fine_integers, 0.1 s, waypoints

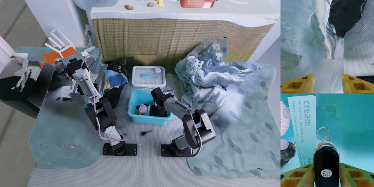R 206 -37 52, 5 20 -98, -7 -98 -20, 27. L 254 332 219, 1 0 -100, -10 -100 0, 32. Camera -188 47 994, 51 1 -86, 2 -100 0
20585,-3725,5200,-29405,1162,-571,2703,25397,33208,21891,31360,-1526,132,3243

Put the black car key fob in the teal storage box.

20395,-3901,3566,-29602,1189,-199,2157,25450,33236,21934,31364,-1518,175,3348
